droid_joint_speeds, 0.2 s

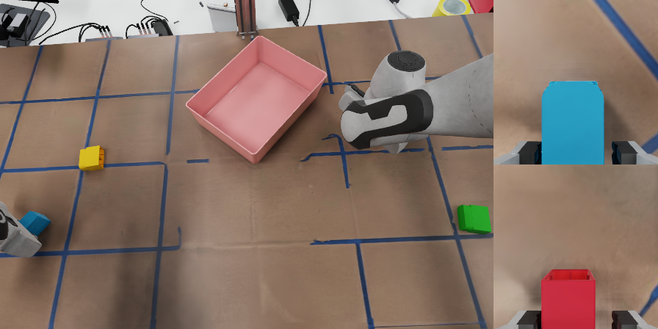R joints 5 44 1 -110 0 153 104, 604 -309 25, -1 1 -100, -80 -60 0, 48. L joints 20 26 6 -147 -24 173 132, 365 584 39, 0 -1 -100, -62 -79 0, 48. Camera 170 -18 804, 42 4 -91, -2 -100 -6

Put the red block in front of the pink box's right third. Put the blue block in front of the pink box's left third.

[0.01, 0.00, -0.01, 0.01, 0.00, 0.00, 0.01, 0.94, -0.02, 0.00, 0.01, -0.01, -0.01, 0.01, -0.02, 0.95]
